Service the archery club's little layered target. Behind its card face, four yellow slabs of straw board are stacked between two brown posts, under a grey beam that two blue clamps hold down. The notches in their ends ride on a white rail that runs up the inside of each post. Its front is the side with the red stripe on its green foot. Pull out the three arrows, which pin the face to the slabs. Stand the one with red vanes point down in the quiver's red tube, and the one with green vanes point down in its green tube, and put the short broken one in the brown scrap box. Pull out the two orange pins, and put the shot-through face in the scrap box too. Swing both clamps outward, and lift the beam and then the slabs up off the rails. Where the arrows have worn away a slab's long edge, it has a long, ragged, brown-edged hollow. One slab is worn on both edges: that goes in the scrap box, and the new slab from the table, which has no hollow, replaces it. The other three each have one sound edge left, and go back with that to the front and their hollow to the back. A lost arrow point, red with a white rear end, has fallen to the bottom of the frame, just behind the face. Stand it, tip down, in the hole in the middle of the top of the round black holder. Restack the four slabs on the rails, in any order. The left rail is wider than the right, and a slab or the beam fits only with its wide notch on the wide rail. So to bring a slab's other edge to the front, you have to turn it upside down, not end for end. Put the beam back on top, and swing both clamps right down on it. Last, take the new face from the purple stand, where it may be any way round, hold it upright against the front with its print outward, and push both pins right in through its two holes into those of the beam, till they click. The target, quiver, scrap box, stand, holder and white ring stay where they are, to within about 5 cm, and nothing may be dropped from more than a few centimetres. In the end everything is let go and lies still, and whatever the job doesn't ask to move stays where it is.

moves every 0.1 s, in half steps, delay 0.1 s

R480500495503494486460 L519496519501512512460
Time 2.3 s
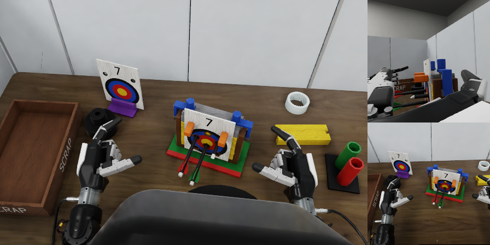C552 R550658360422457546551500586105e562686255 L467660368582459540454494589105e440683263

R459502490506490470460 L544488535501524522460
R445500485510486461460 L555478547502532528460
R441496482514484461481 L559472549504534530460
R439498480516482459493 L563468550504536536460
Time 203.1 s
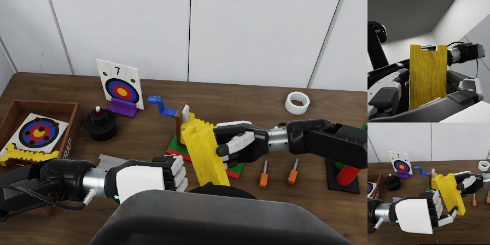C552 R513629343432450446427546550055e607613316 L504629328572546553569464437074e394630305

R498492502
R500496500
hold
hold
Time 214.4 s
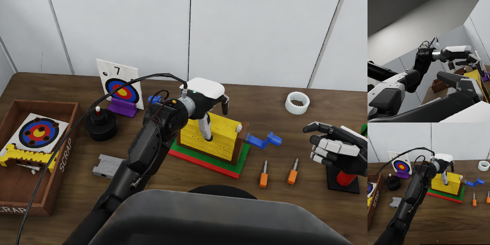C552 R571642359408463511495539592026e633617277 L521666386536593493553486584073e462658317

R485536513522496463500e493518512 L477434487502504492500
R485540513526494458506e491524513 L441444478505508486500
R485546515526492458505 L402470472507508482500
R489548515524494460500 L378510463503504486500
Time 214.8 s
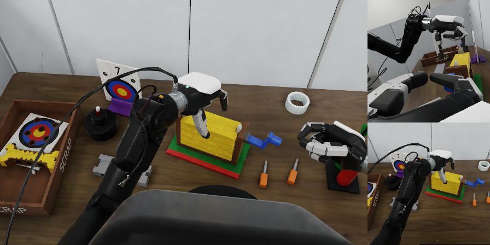C552 R567651361400493502501522598003e631620280 L517657382542590491557481580074e457658317

R489546513522494463500 L371530462499500490500
R493538512522492467500 L377538461496496494500e380526445
R495534512520492469500 L380544465494494498500e378514443
R495532514520494471500 L378560477488488507500
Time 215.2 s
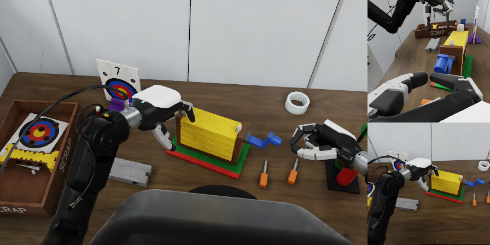C552 R565661363402520498500507600003e629622284 L495660375550586490556477579074e439664308

R491534515520494471500e489522511 L385568483484484507500
R493520508513496483500e492520504 L393568484482482507500
R496506504 L395570484481482509500e421492453
L393570482479482509500e419484457
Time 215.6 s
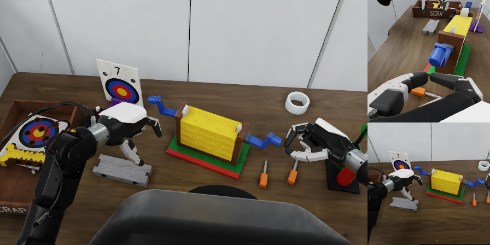C552 R563666365407536498496496600003e628625286 L476672371547587487550486586074e424666299

L387570483479480513500
L429546486485486509500
L471520492492494502500
L494502498
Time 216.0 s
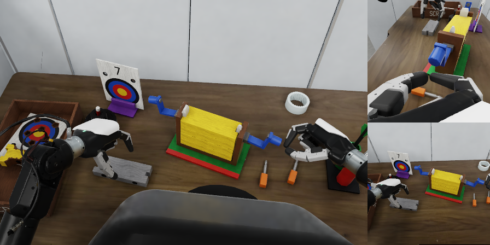C552 R564666365407535498496496600003e628625286 L459682368543588482541499591074e414664292

hold
hold
L502516500
L502532500
L500538500500502500500
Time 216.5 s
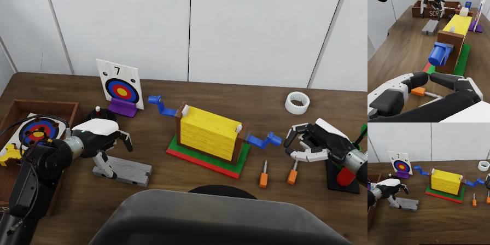C552 R564666365407536498496496600003e628625286 L459682368543588482541499591074e413664292

L500538498
L498526500
L498522500e494498496
L498518500e494498496
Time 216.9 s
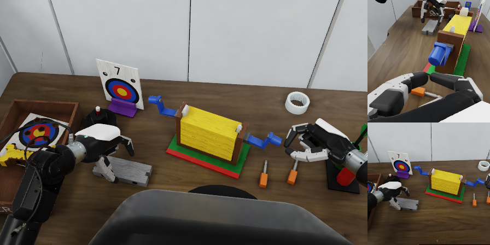C552 R564666365407536498496496600003e628625286 L459688369543588482542498591074e414666291

L498520498
L496520498
L498520498
L498516498
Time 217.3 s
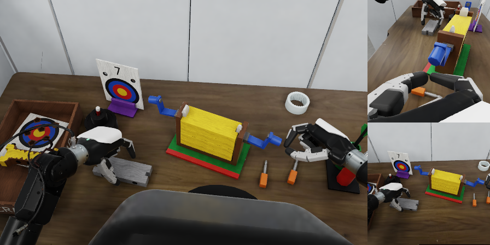C552 R564666365407536498496496600003e628625286 L459691369544588482542498591074e414666290

L498510500
L498504500
hold
hold
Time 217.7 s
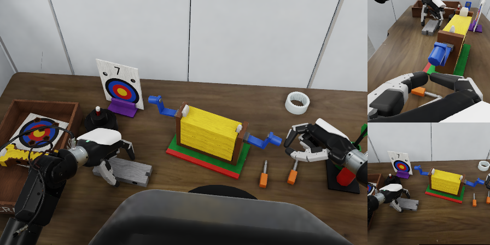C552 R564666365407536498496496600003e628625286 L459693368543588481542499591074e414666289

L498502500500500502461
L500502500500500500461
L500502500500500500482
L500502500500500500487
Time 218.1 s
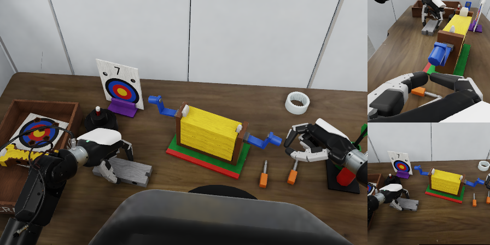C552 R564666365407536498496496600003e628625286 L459693369543588481542499591057e414666290

L500500500500500500487
L500500500500500500487
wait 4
L504474502
L508446504500502500490
L533424512502508500490
L556408527506512500490
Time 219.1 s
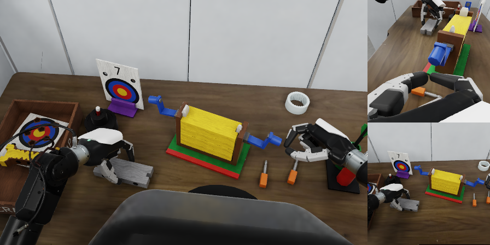C552 R564666365407536498496496600003e628625286 L460690367542588478543502590057e415665292

L576406531506514498490
L588408529506514498490
L596412526506514498490e533452580
L600414524506514498490e535448580
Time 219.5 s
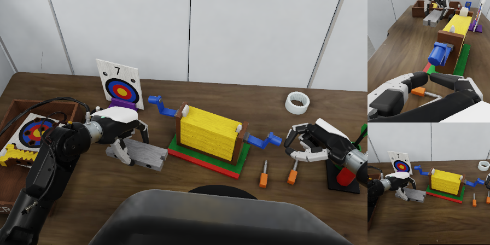C552 R564666365407536498496496600003e628625286 L472675373541588477548500588057e419659304

L598416524506514498490
L598418522504512498490
L600422524502510498490
L602426530504508498490
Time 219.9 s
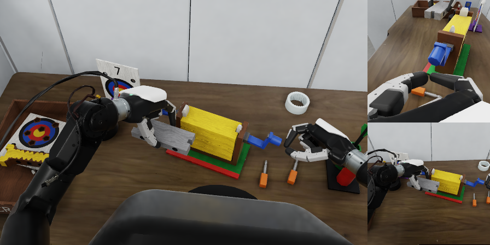C552 R564666365407536498496496600003e628625286 L490661377540588475555498584057e427651317

L592440532504504498490
L582454529
L570466526
L545476515
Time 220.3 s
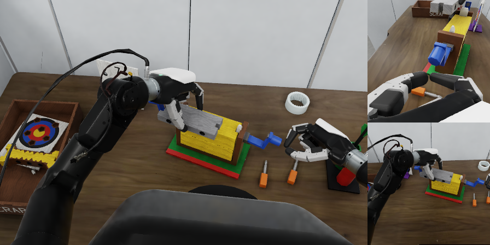C552 R564666365407536498496496600003e628625286 L506653382540588475557498582057e439644326

L537484514
L535492516500498500490
L535492518
L533492512
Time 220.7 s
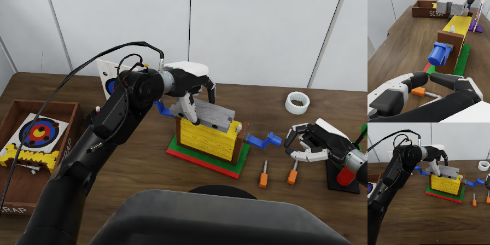C552 R564666365407536498496496600003e628625286 L512651385540588475556498583057e446641329

L527492508
L514492507
L510498505500498500490
L508504506e520508497
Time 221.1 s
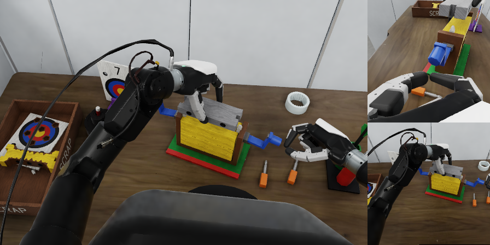C552 R564666365407536498496496600003e628625286 L517652386540588474556498583057e450640330

L508506504e522510495
L510508499
L508510502
L504506502
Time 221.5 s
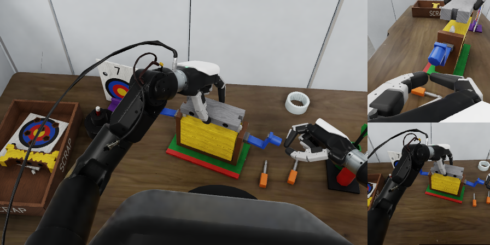C552 R564666365407536498496496600003e628625286 L518653387540588475556498583057e452641329

hold
L500496502
L500494502
L500494502
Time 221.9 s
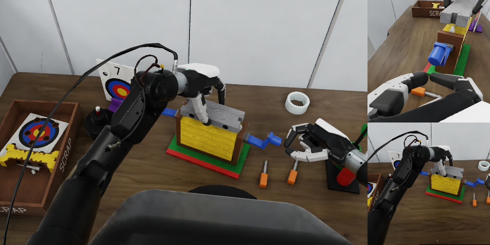C552 R564666365407536498496496600003e628625286 L518655387540588474555499583057e453642329

L500494502
L500494502
L500496502
hold
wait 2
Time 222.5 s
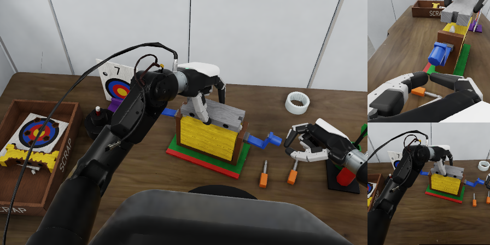C552 R564666365407536498496496600003e628625286 L518654387540588475555499583057e453642329

hold
L500504500498498502490
L500508500
L500512500
L500516498
L500520498
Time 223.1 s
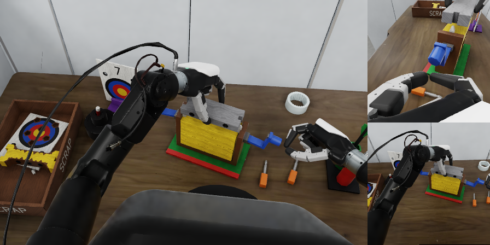C552 R564666365407536498496496600003e628625286 L518654388540588475555499584057e453642329

L500522498e513520489
L500520498e515520489
L504518496
L500500500500500500490
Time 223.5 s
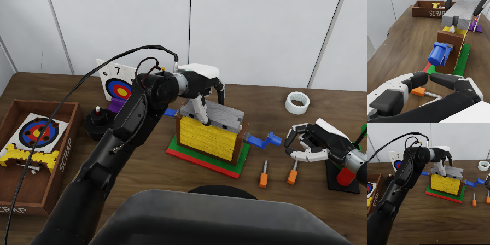C552 R564666365407536498496496600003e628625286 L518656388540589476555498584057e454644328

L500500500
hold
L498506500
L498492500
L498478500
L502482498498498500490
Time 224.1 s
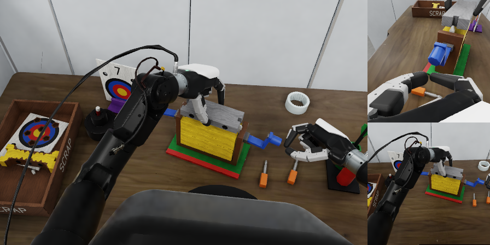C552 R564666365407536498496496600003e628625286 L518656388540589476555498584057e455644328

L504494498496498498490
L502504498
L500504498
hold
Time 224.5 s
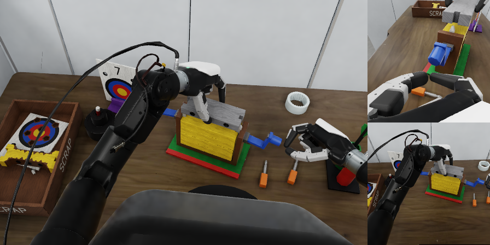C552 R564666365407536498496496600003e628625286 L519654388540588475554499584057e455643329

hold
hold
L500500494500500498490
L498500492504502496490
L498504494
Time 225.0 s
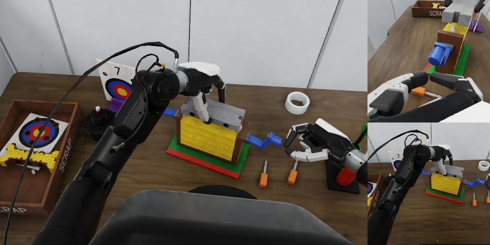C552 R564666365407536498496496600003e628625286 L518654388540588475554499584057e455643328

L498512496
L500514498
L502514498
L502516498
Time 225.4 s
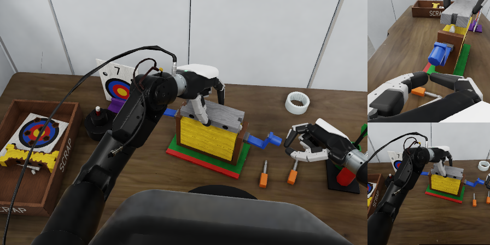C552 R564666365407536498496496600003e628625286 L518655387541588476554497584057e455645327

L500518500e511516491
L500516498e513514491
L504516496
L502518498
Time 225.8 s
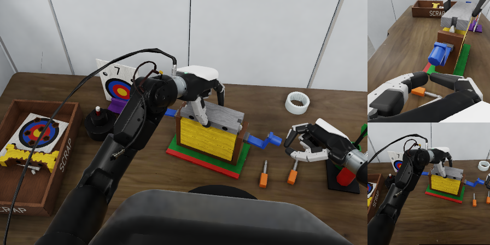C552 R564666365407536498496496600003e628625286 L518657387541588477555497584057e456647326

L500516500
L500516500
L500516500
L500514498
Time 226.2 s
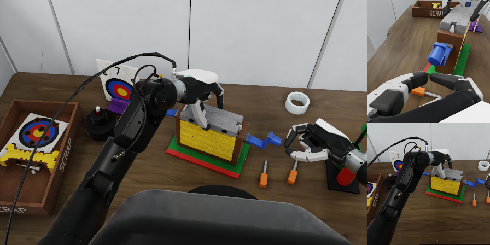C552 R564666365407536498496496600003e628625286 L518660387542588476554497584057e456648325

L500510498
L502506500
L502504500
L502504500
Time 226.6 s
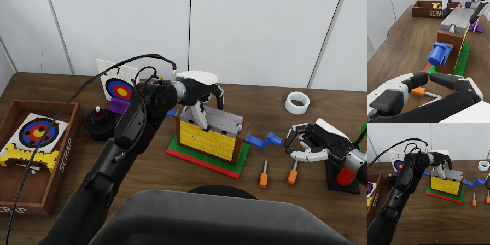C552 R564666365407536498496496600003e628625286 L518661387542588476554497584057e456648325

L500504498
hold
L500502500498500500530
L500502500498500500530
L500500498500500500518
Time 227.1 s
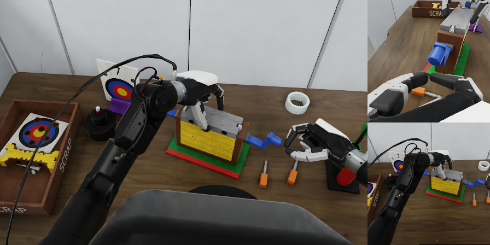C552 R564666365407536498496496600003e628625286 L518661387542588476554497584065e456649325

L500500498500500500506
hold
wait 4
L494466504
L487432509502498502500
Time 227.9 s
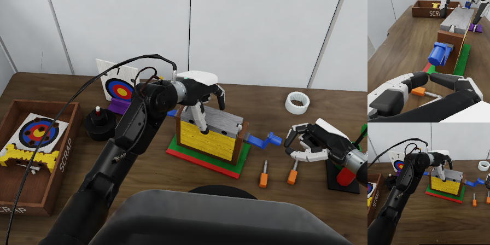C552 R564666365407536498496496600003e628625286 L518661387541588476555498584074e456648325

L463442522506494506500
L442468534508490507500
L432498532505488510500
L426514531503488512500
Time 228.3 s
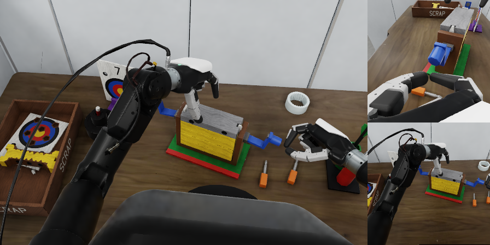C552 R564666365407536498496496600003e628625286 L512652390539590480552497585074e453643328

L424518529503490512500
L425520527503490512500
L427524526503488510500
L427528526503488510500
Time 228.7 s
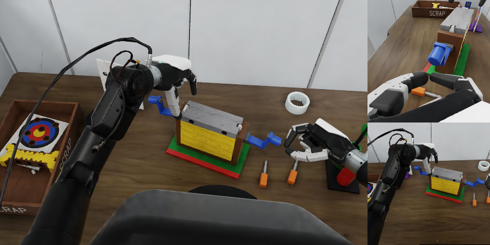C552 R564666365407536498496496600003e628625286 L499655395534593484546498589074e446643328

L431530524503490510500
L429534522503490512500
L431534522503490510500
L435532520503490510500
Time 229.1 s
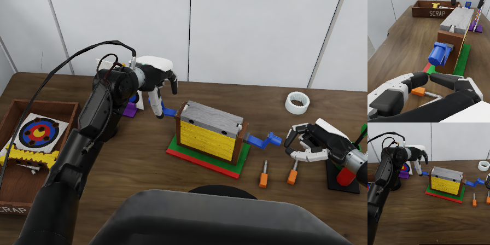C552 R564666365407536498496496600003e628625286 L487660400529595488541499591074e441644326

L455522515500494506500
L465518514500496506500
L469516516502496506500
L469514516502496506500
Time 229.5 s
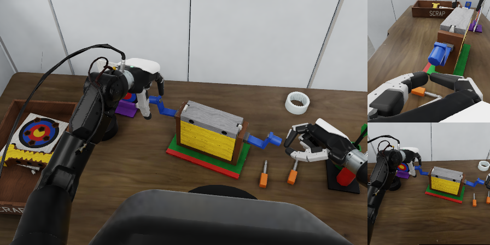C552 R564666365407536498496496600003e628625286 L479664403525596490537500593074e437644325

L473512514502496506500
L477512509500496504500
L480510507
L483510509500498504500
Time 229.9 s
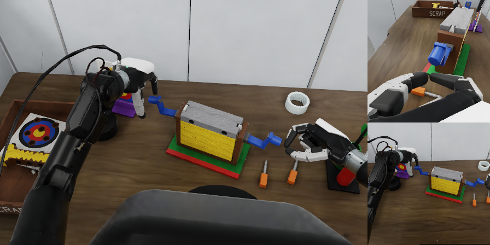C552 R564666365407536498496496600003e628625286 L475666405523597492535500594074e436644325

L483508509
L483506509502498504500
L484504507
L490502505
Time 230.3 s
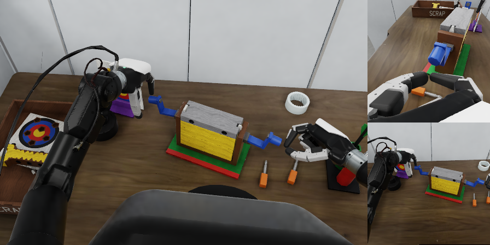C552 R564666365407536498496496600003e628625286 L472667406521597492534500594074e435644325

L494502502
L496502500
hold
L496502500
L496502500
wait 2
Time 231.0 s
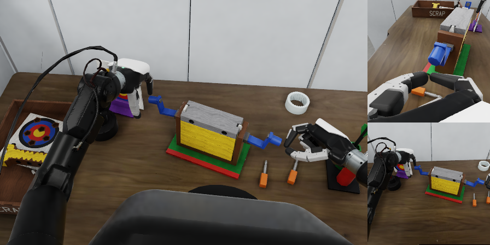C552 R564666365407536498496496600003e628625286 L472668406521597492534500594074e435644325

hold
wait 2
L500500500500500500460
L500500502500500500460
L500500500500500500460
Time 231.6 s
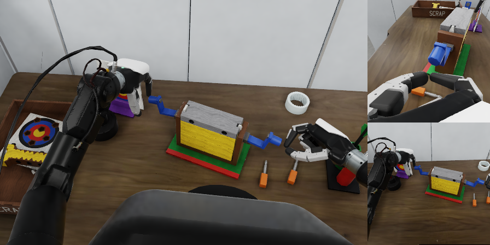C552 R564666365407536498496496600003e628625286 L471668406521598493534500594048e435644325

L500498500500500500473
L500498500500500500484
hold
L500500500500500500506
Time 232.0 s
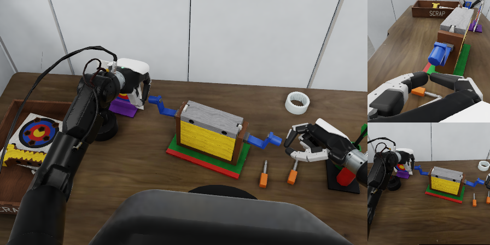C552 R564666365407536498496496600003e628625286 L471668407521598493534500594002e435644325

L500500500500500500505
L500500500500500500505
L500500500500500500505
hold
hold
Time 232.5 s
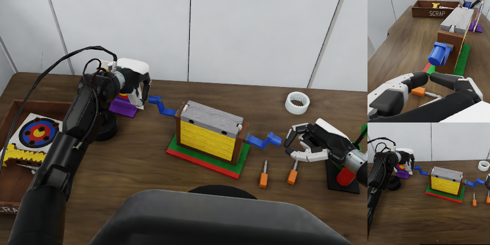C552 R564666365407536498496496600003e628625286 L471668407521598493534500594002e435643325

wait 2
R482490507500498498500 L518488495
R463482514500496496500 L535478488500504502500
R461460514502490492500 L539460486500510502500
R461442512501484488500 L539446488502516500500
R465436512503480484500 L539442488502518498500
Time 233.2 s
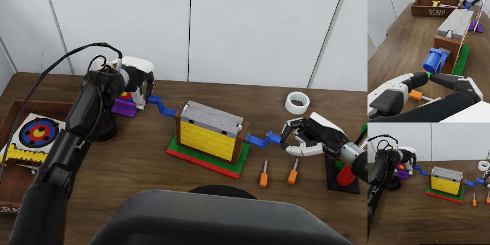C552 R560663367408540496494497600003e627623289 L474664405518598492536501593002e436642326

R461436514503480484500 L543442485502518498500
R453444517505482484500 L551450481502518498500
R447452519505482484500 L557456479502520498500
R437462520505480486500 L561466476500520498500e507472514
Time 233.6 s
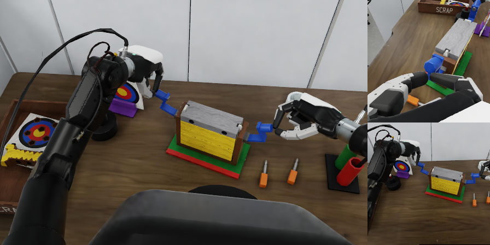C552 R555653370413549488485497599003e625616294 L480655403518598491544500590002e437638329

R433470522503478486500 L564474472498520498500e507472514
R437484520503480486500 L559488474500518502500
R445494519503484486500 L551496477500514502500
R457498515501488488500 L543500479498512500500
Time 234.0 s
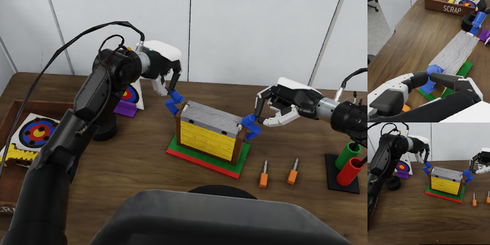C552 R545648374420557479472496596003e619611304 L490649399518598490554499584002e438633331

R467504512501492490500 L537504482498512500500e504490506
R473506510502492492500 L531506484498510500500e500490504
R476508507500494494500e479484523 L521506489500506502500
R484506505500496496500e483482517 L514504493
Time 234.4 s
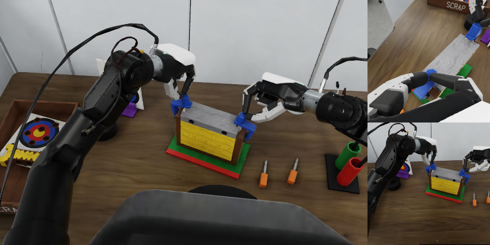C552 R537648376426562475466496594003e614610310 L498649396517598488561499579002e441632332

R486508505502496496500 L514506493498504498500
R486508505502494496500 L516506493
R482508505500494496500 L517506491498506500500
R484508505500496494500 L519508491498506500500e498492502
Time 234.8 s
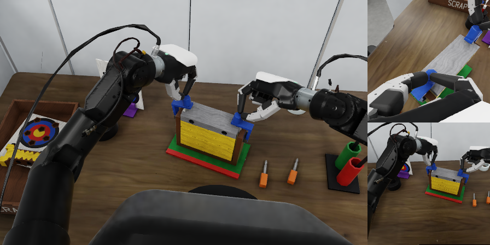C552 R535649378428564474463496593003e611608313 L500649395516598488561499579002e441632332

R486506503500496496500 L517508491e494490502
R492504500 L506506496
R496504498e496490504
R498504498e496490504
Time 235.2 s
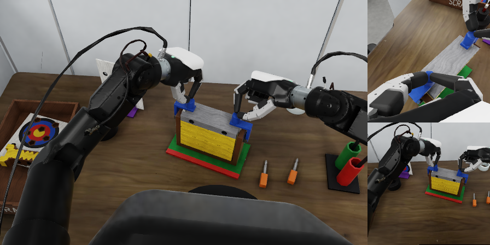C552 R533649378429565473462497592003e610608314 L503651394516598487564500577002e441631333

R498504498
hold
R498504500
R498504500
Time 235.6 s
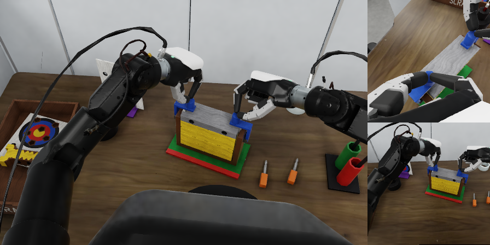C552 R533649378430566473461497592003e610606315 L503651394516598487564500577002e441631333

hold
hold
R498482500 L496476504502500498533
R498462498 L493450510504500498533
